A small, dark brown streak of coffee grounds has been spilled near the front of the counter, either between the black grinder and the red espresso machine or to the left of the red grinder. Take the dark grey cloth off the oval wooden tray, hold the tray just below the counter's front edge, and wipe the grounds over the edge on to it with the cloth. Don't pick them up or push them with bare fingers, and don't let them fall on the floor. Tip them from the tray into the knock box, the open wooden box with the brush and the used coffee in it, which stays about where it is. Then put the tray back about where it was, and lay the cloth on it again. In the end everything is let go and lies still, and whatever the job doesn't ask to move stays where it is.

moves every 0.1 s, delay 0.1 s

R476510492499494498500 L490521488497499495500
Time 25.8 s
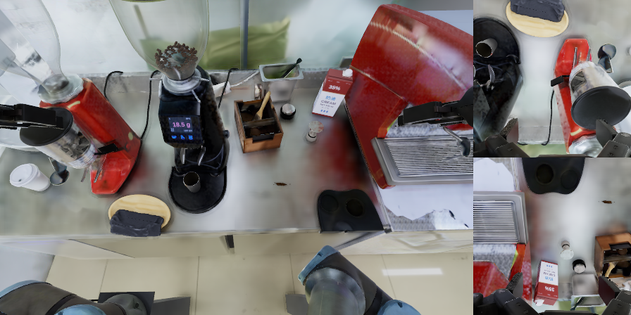C559 R593591326497588548400498497088 L397586322499586550400501498087

R452521485497487495500 L479542475494498489500
R434529479496482493500 L471559465492497485500
R435529479496482493500 L471558465493497485500
R435528479496483494500 L472558466493497485500
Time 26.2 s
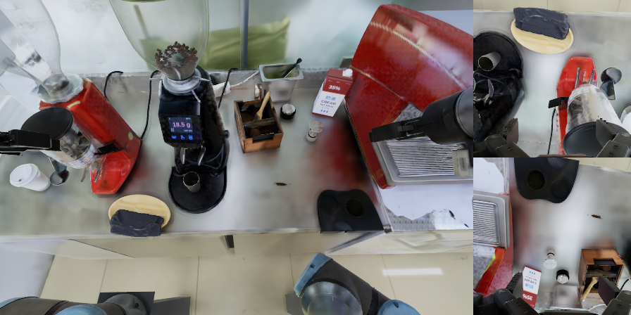C559 R580597322496589545401503485088 L391598315508589545401511495087

R434528479496482494500 L471557466493497485500
R434528479496482494500 L473558468492497485500
R434529479496482494500 L474559469492497485500
R434530480496483494500 L479562476492497485500
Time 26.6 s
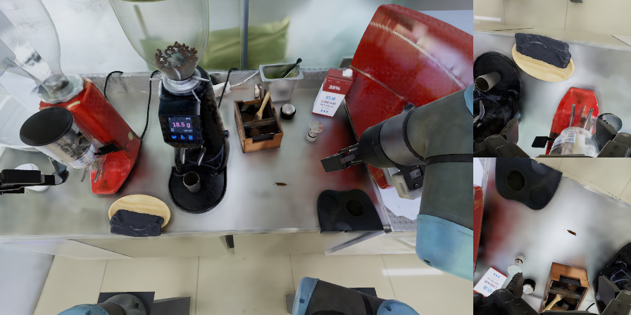C559 R553609314493592539409510460088 L380622302525590536405531489087

R434530480496483493500 L482564481493497485500
R434530482496483493500 L489566492492497485500
R435529484496484494500 L492568498492497484500
R435530486496484494500 L498570505492497484500
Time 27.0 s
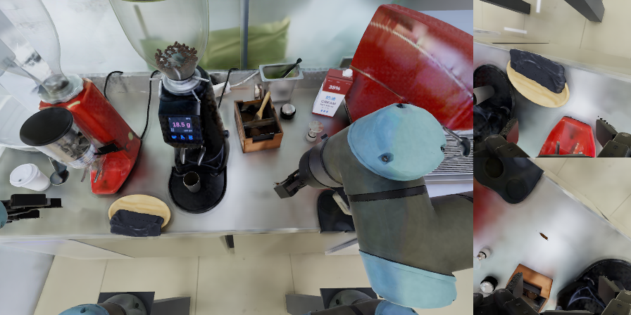C559 R532618307493594533419514443088 L374642296538587530412545483087

R434530487496485494500 L500572508492497483500
R433529490496485494500 L502558508493498487500
R433528492497485495500 L501545506494498490500
R433529494497485495500 L500522503498499495500
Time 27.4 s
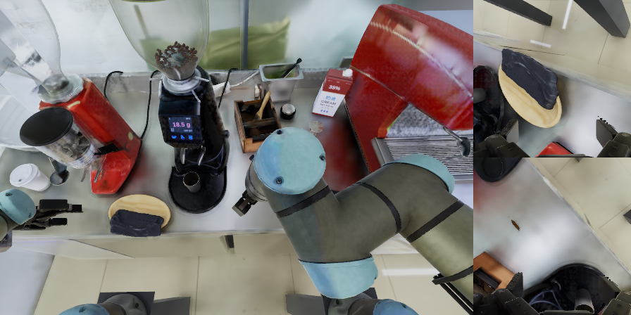C559 R505630303494596526434516426088 L374668298555580522424560474087

R433530495497486495500 L500510501
R432530498497487495500
R432530499497487495500
R432529501497487496500
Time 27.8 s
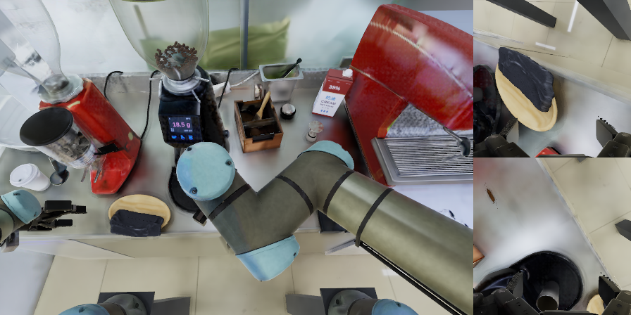C559 R481641301496598522449517415088 L374672299558579522426562473087

R432530502497488496500
R432530502497488496500
R432531502497488495500
R433530502497487495500
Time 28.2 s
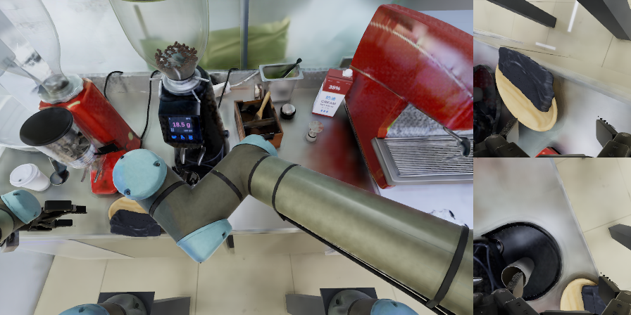C559 R456651302498598518464516408088 L374672299558579522426562473087

R432531503497487495500
R436532503498489496500
R440532503498491497500
R448534503499495498500
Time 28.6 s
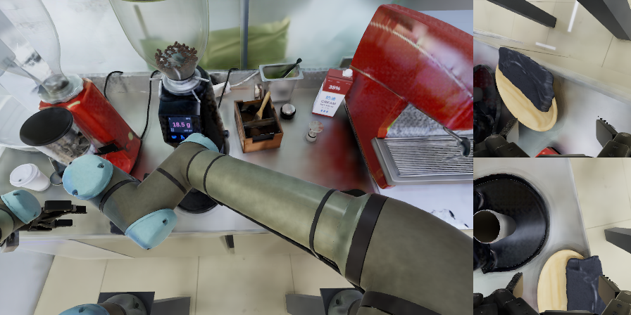C559 R433662303501599515479515403088 L374672299558579522426562473087

R452535503499496498500
R458536504
R460536505
R475524503
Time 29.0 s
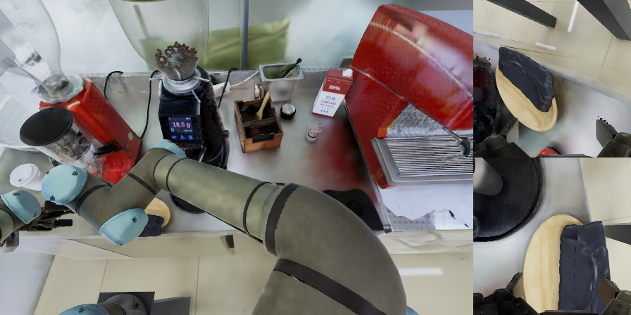C559 R417673304503599514484514402088 L374672299558579522426562473087

R488511501
hold
hold
hold
R501506500498501501481 L500500500500500500481
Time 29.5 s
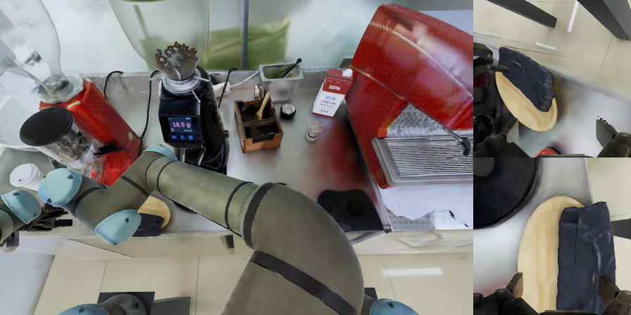C559 R411679305503599514484514402088 L374672299558579522426562473087

R502512501497501501481 L500500500500500500481
R504517502495501501462 L500500500500500500463
R504518502495500500477 L500500500500500500478
R504516501496500500466 L500500500500500500462
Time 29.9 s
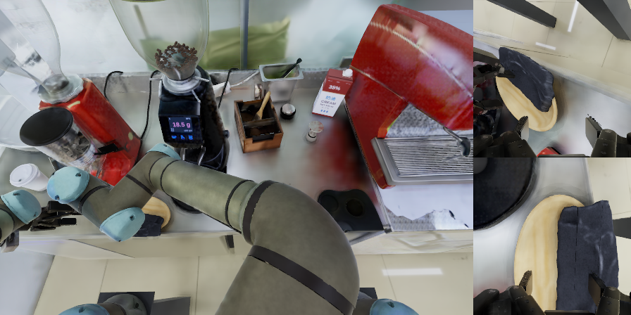C559 R412683305502599510483510402060 L374672299558579522426562473060

R503515501497500500482 L500500500500500500478
R502513501499500500477 L500500500500500500478
R501512501499500500490 L500500500500500500494
R500507500500500500482
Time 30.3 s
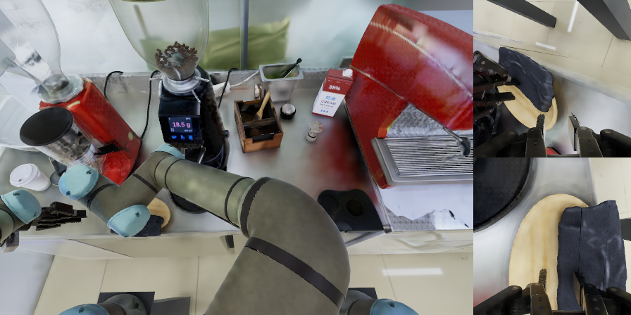C559 R412687306501600507483507402030 L374672299558579522426562473028

R500504499500500500490
R501502499500500500482
R501502499500500500490
R501500499500500500484
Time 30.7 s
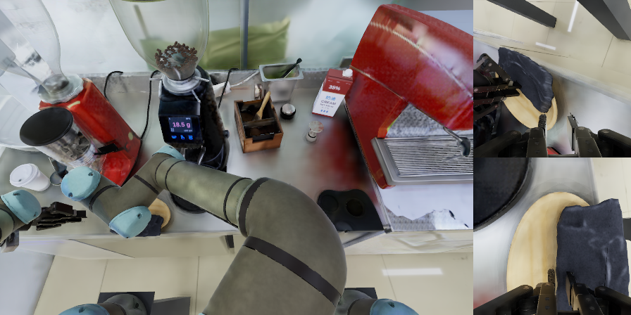C559 R412689306501600507483507402012 L374672299558579522426562473026

R500498499500500500491
R500491496499500500491
R499484493499500500491
R497476488498500501491
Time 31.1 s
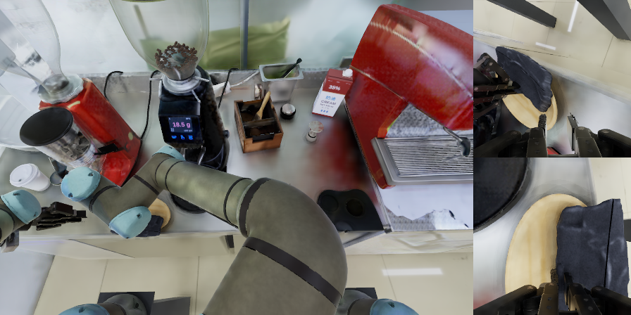C559 R413688305502600506483506402009 L374672299558579522426562473026

R496475485
R495471480498500501491
R495469477498500501491
R495465475497500501491
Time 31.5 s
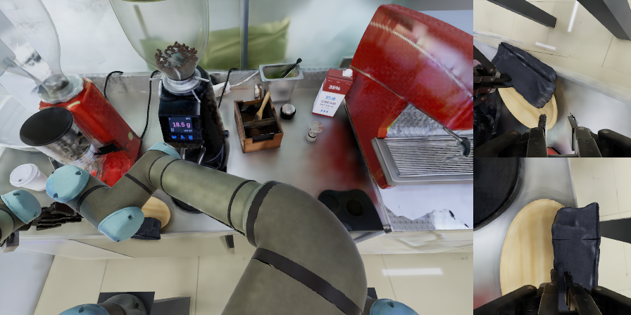C559 R411679299501600504483504402009 L374672299558579522426562473026

R495464476497500501491
R496460482
R497458487498500501491
R498471494
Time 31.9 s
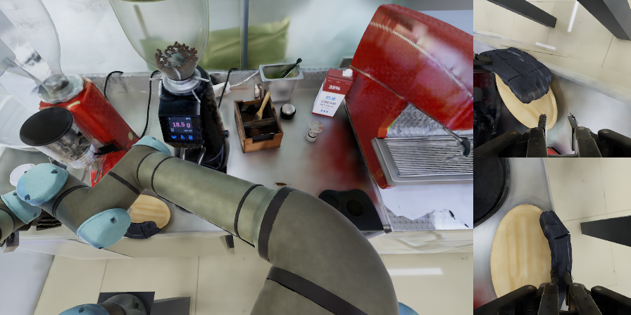C559 R410667291501600501483501402009 L374672299558579522426562473026

R499486497
R499498500
R500498500
hold
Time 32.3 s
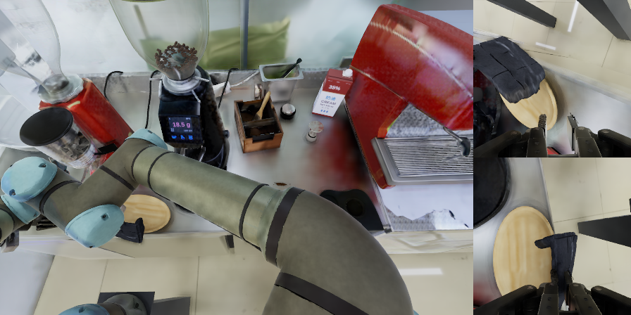C559 R410662290500600500483500402009 L374672299558579522426562473026

hold
hold
hold
hold
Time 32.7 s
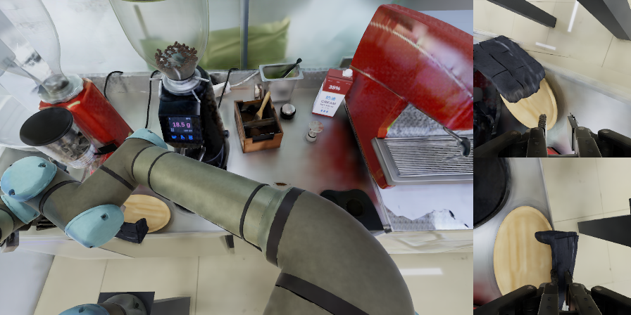C559 R410662290500600500483500402009 L374672299558579522426562473026

hold
hold
hold
hold
hold
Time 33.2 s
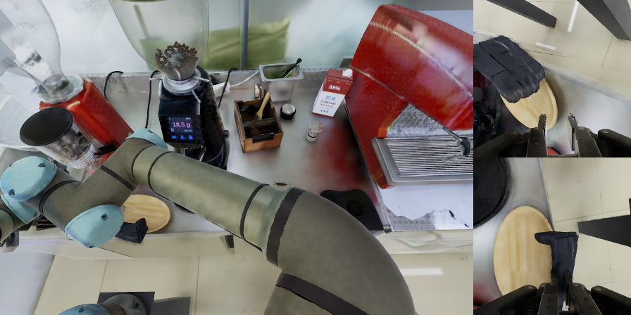C559 R410661290500600500483500402009 L374672299558579522426562473026

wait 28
R527500503500499500491 L508510505
R555499506500498500491 L516520511
R577499509500497500491 L523529514
R576498509500497500491 L522529514
R576499509500497500491 L520527512
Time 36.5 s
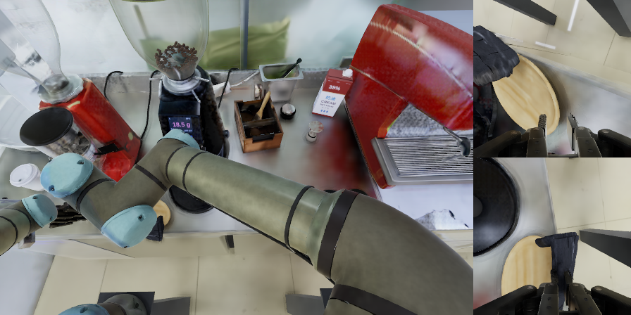C559 R429661292500600500485500401009 L379679302558579522426562473026

R576498508500497500491 L519524511
R576498508500496500491 L516520508
R576498508500496500491 L514517505
R576499509500496500491 L509512503
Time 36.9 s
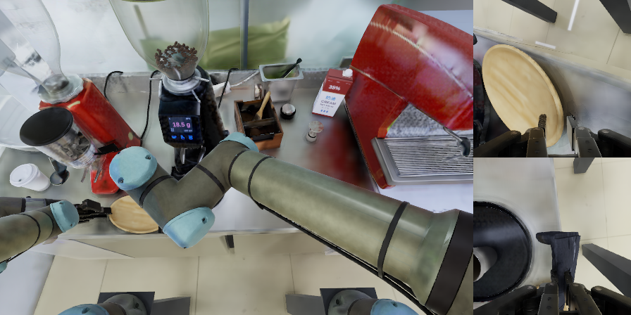C559 R457661295500600499489500401009 L385687306558579522426562473026

R577499509 L507509502
R577499509500497500491 L504505501499500500490
R577499508500497500491 L503503500499500500490
R576499508500496500491 L501501500500500500481
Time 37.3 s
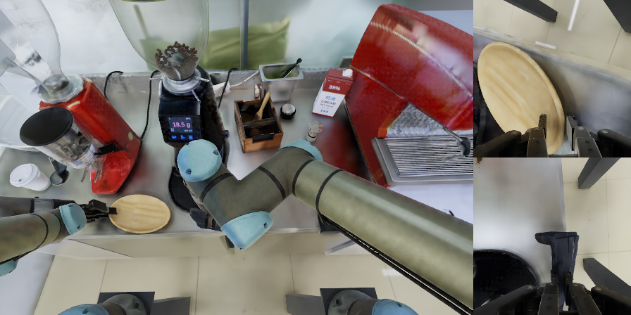C559 R484660298500600499493499400009 L387690307558579522426562472021

R576499508500497500491 L501500500500500500490
R576499509500497500491 L501498500500500499485
R576500508500497500491 L501496499500500498487
R575499508500497500491 L500488499502500494487
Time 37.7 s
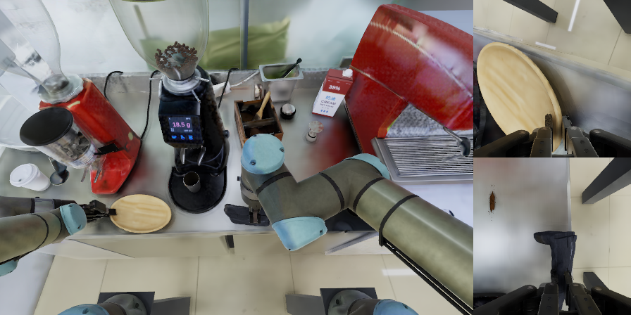C559 R512660301500600500498500400009 L387690307558579521427562472012

R573499507500497500491 L500482499504500492488
R559499506500497500491 L502476497504500491490
R547500505 L504475495504500492490
R526500503 L507472492503500494491
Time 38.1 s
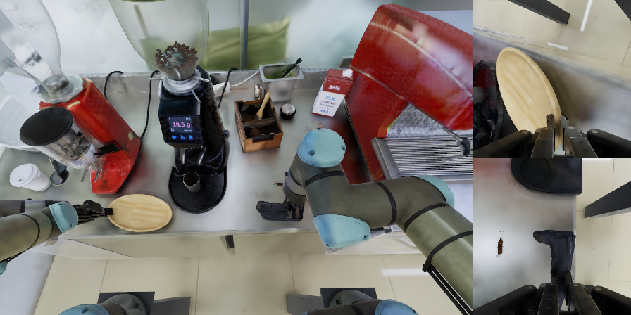C559 R535660303500600500501500400009 L388685306564573524432569474009

R514500501 L509471490503500496492
R503500500 L512470487502500497492
L513470485501500497492
L509480490
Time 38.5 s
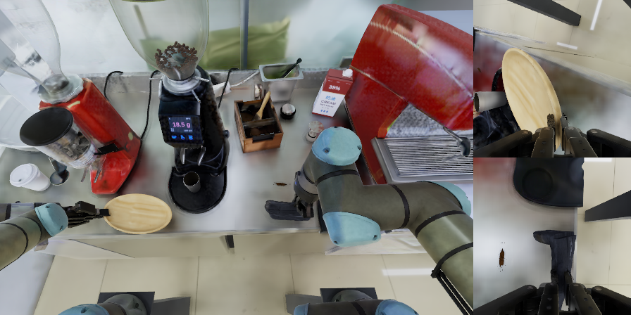C559 R541659304500600500502500400009 L391675302569568526436573476008

L504491496
hold
hold
hold
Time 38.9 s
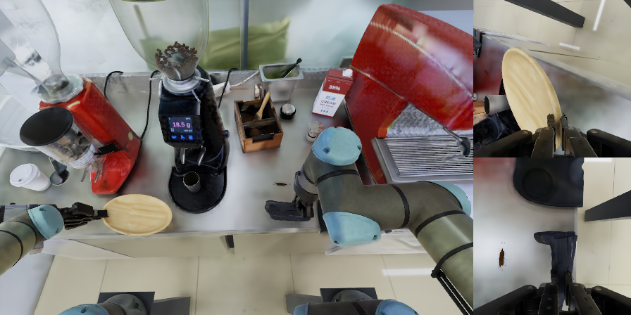C559 R541659304500600500502500400009 L393670300570567526438574476008

hold
hold
hold
hold
hold
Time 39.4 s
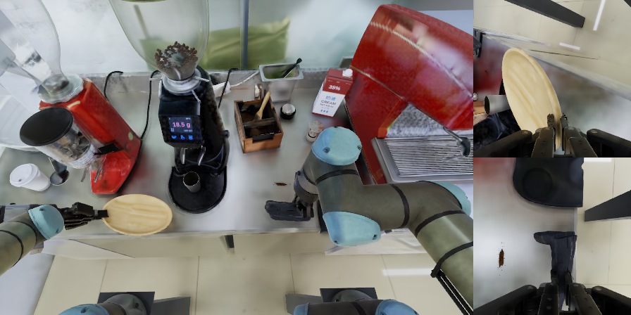C559 R542660303500600500502500400009 L393670300570567526438575476008

hold
hold
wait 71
L526496507502504502492
L553491513504508503492
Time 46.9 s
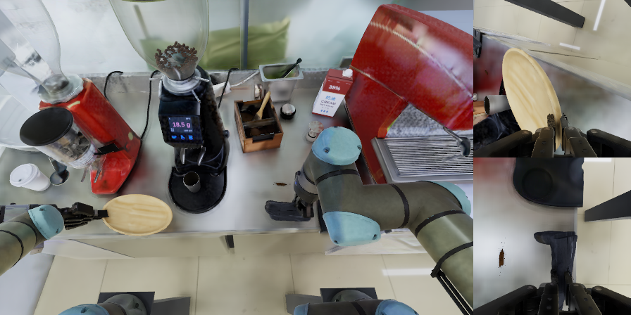C559 R542659304500600500502500400009 L393670300570567526438575476008

R500501506 L574488517505511504492
R500501512 L574489516504511503492
R499502523 L574493513503509503492
R498501528 L574495510503508502492
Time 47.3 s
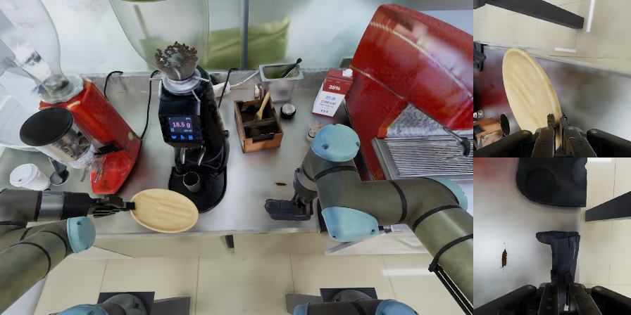C559 R541660306500600500502500400009 L418667306570569520432573489008

R498502532 L575499505502505502492
R498502532 L575501503501504501492
R498502533 L575505498
R498502533 L575506496
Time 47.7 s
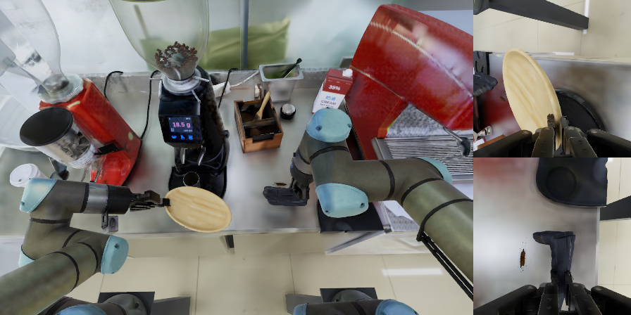C559 R541661317500600500502500400009 L445666308570570518430571495008

R498502533 L572509488500501499492
R498502533 L571511484
R498502533 L566514476501501499492
R499502533 L565515472501500499492
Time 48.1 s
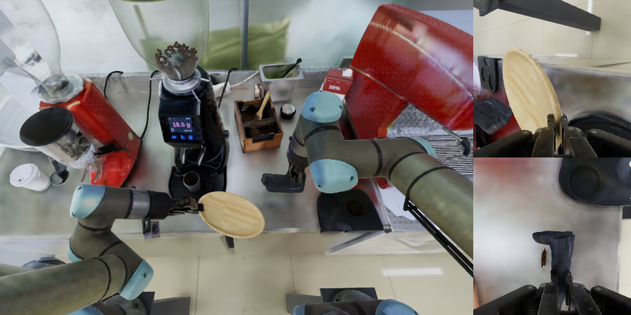C559 R540661328500600500502500400009 L468669304571569517431572496008

R499502532500501500491 L561517464501499498492
R499502533 L560518459501499497492
R498503531 L558520454502500497492
R498504530 L557520454502500497492
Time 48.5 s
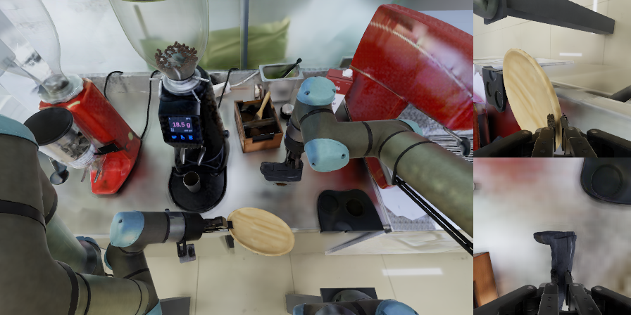C559 R540662341500600500501500400009 L494675290572566518433574497008

R498505526 L553523458502500498492
R499505523 L548525464502499497492
R499506518 L537532478504500497492
R499507515 L527537487505500497492
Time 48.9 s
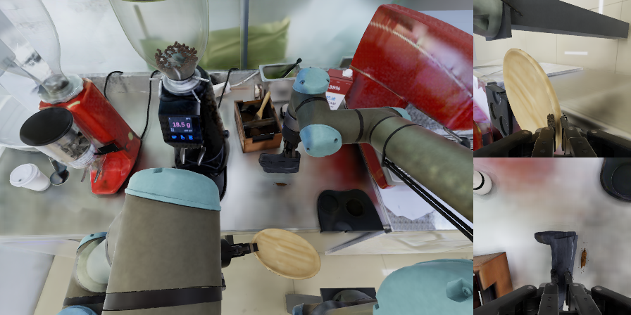C559 R539664350500600500501500400009 L512684276575563520435576499008

R500509512 L516540501506501498492
R500510510 L511538505506501498492
R500508507 L506526511505500498492
R500506506 L504516512503500499492
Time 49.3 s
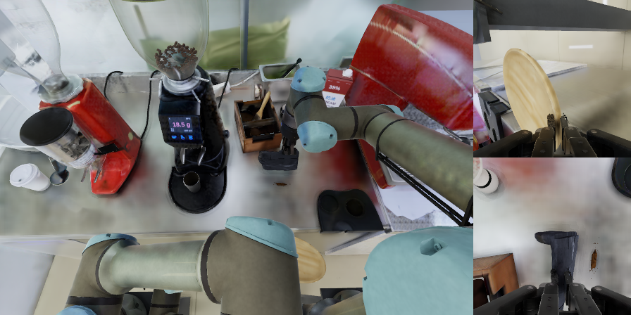C559 R539667354500600500501500400009 L519697275577560524438578505008

R500503503 L503504510
R500501502 L502503507
L501499502
L501499502
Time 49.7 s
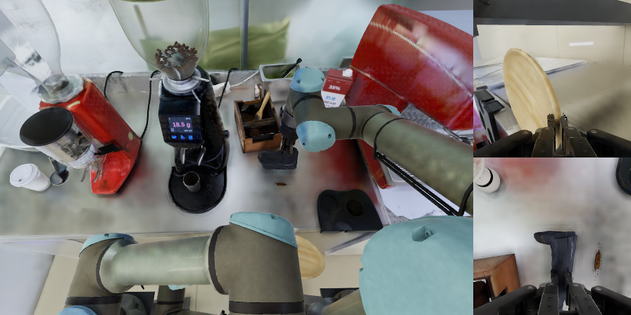C559 R539668355500600500501500400009 L519700278577559525438578507008

hold
hold
hold
hold
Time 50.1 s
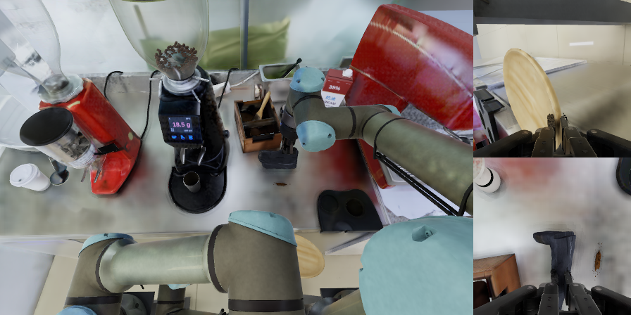C559 R539668355500600500501500400009 L519700278577559525438578507008

hold
hold
hold
hold
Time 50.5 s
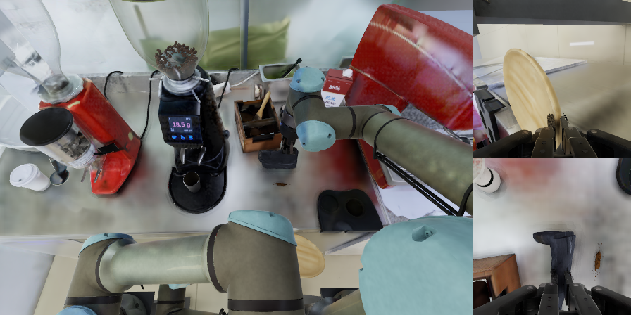C559 R539668355500600500501500400009 L520700278577559525438578507008

hold
hold
hold
hold
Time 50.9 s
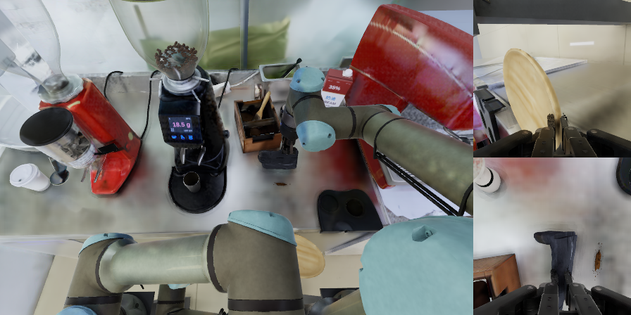C559 R539668355500600500501500400009 L520700278577559525438578507008

hold
hold
hold
hold
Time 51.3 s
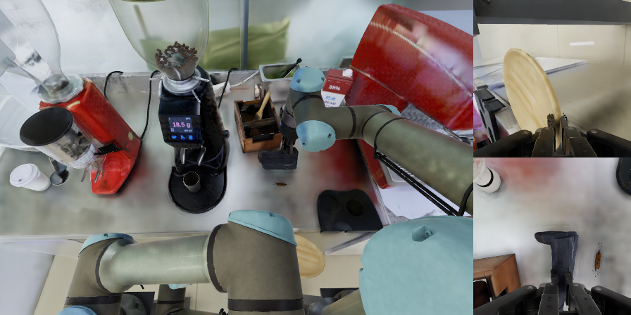C559 R539668355500600500501500400009 L520700278577559525438578507008

hold
hold
hold
hold
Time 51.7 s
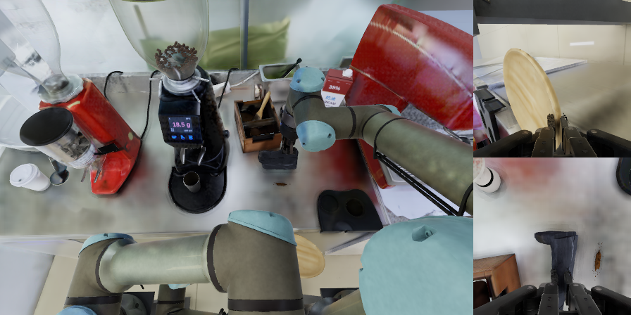C559 R539668355500600500501500400009 L520700278577559525438578507008

hold
hold
hold
hold
hold
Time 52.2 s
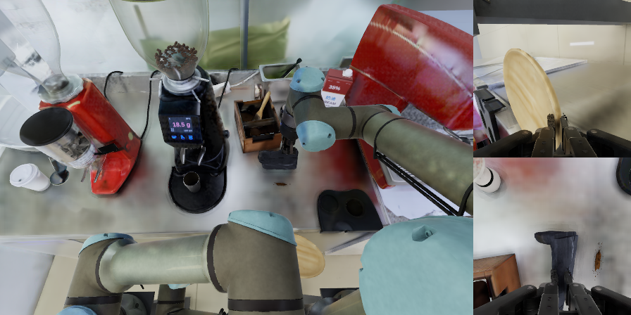C559 R539668355500600500501500400009 L520700278577559525438578507008

hold
hold
hold
hold
hold
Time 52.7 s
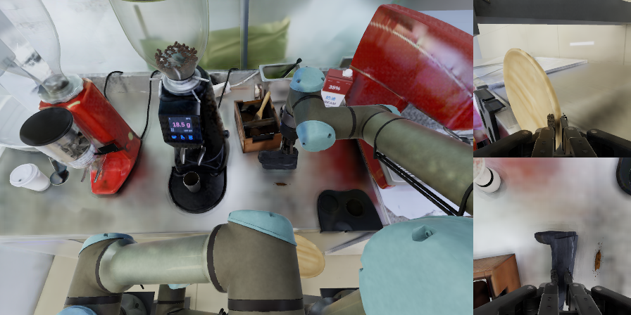C559 R539668355500600500501500400009 L520700278577559525438578507008

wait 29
R500506493
R500511486
R499515480
R499514481
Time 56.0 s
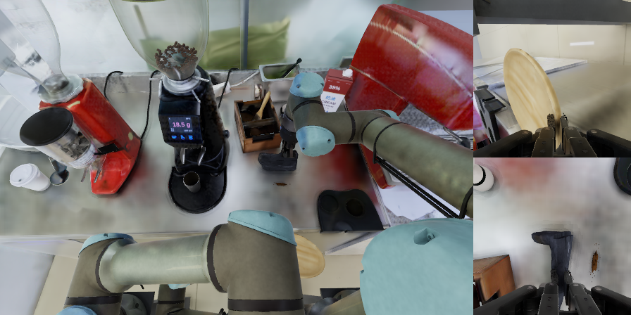C559 R539671353500600499501499400009 L520700278577559525438578507008

R499517481
R500519481
R500522484
R500524486
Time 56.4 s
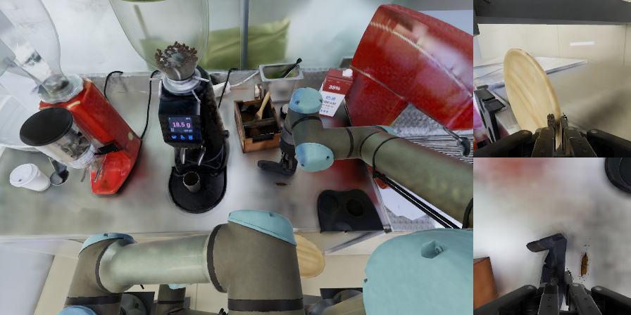C559 R539676347500600500501500400009 L520700278577559525438578507008

R500520481
R500515473
R500507463
R500502458499500500491
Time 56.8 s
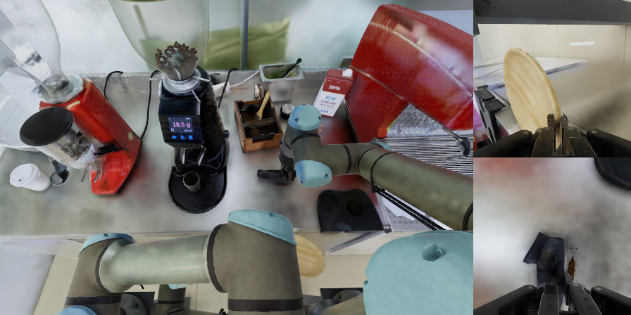C559 R539684338500600500501500400009 L520700278577559525438578507008

R500500453
R500499454
R500500454499500500491
R500499454
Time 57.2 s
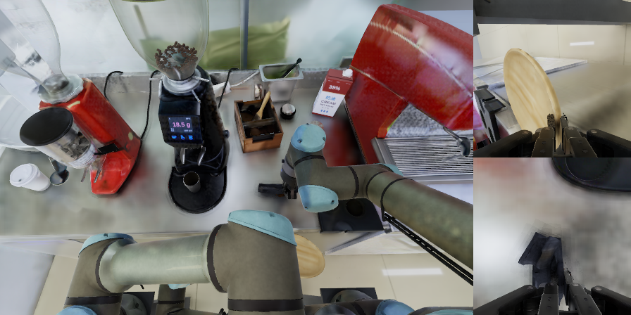C559 R539684324500600499501499400009 L520700278577559525438578507008

R501500454498500500491
R500500454
R500500456
R500500457499500500491
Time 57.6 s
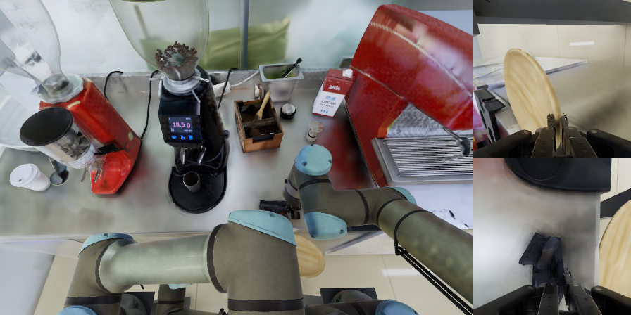C559 R540684306500600497501497400009 L520700278577559525438578507008

R501500463
R500500468
R500500472
R500500472499500500491
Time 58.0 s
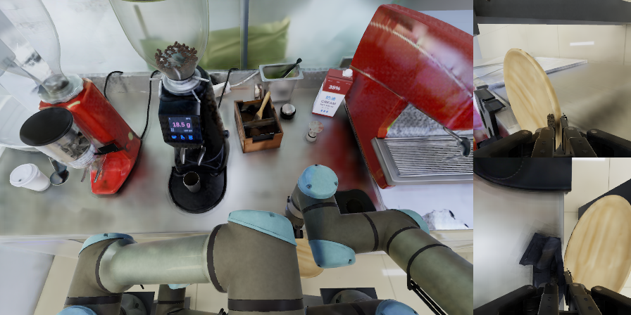C559 R540684293500600496501496400009 L520700278577559525438578507008

R500500472
R500500472
R500500482
R500500492
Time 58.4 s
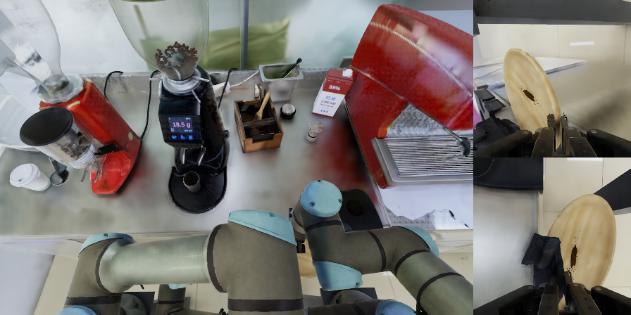C559 R540684284500600495501495400009 L520700278577559525438578507008

hold
hold
hold
hold
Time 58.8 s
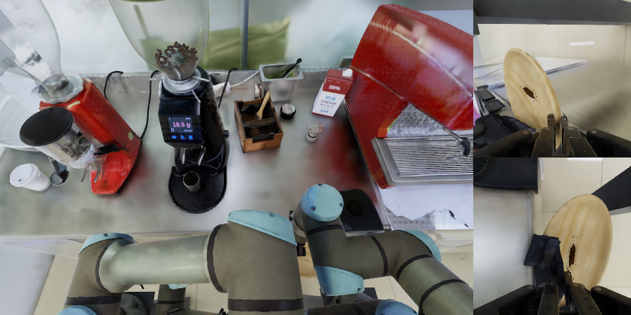C559 R540684283500600495501495400009 L520700278577559525438578507008

hold
hold
hold
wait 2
R500480507
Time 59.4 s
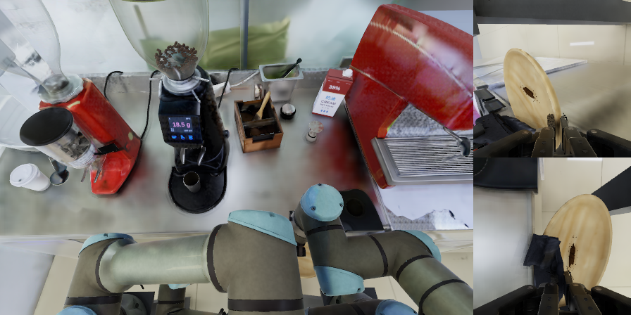C559 R540684283500600495501495400009 L520700278577559525438578507008

R500461513
R501445520
R503447519
R517458522 L498498494
